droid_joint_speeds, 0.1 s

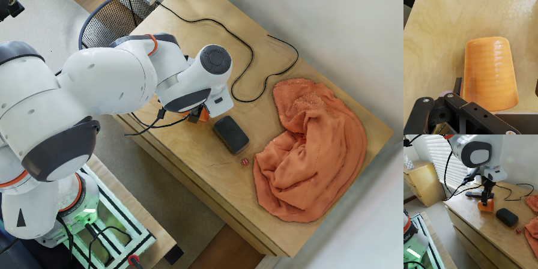R joints -40 8 30 -146 6 149 43, 430 -53 64, -5 12 -99, 86 51 2, 89. Camera 163 -351 1281, 17 17 -97, 72 -69 0

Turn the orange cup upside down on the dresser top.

[0.15, -0.12, -0.07, -0.32, -1.85, 0.56, 1.86, 0.00]
